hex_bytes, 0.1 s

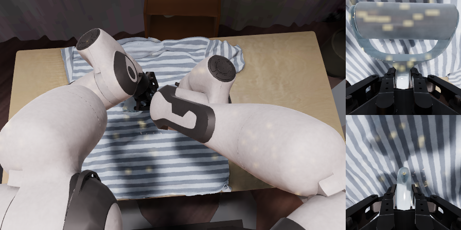R 1 871 332, -33 94 8, -25 0 -97, 25. L -54 862 347, 43 90 -11, 26 -1 96, 21. Camera 1004, 0 94 33, 100 0 0

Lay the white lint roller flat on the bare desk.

7FA8127DC8008008003D17F97FE80A807805802FFC
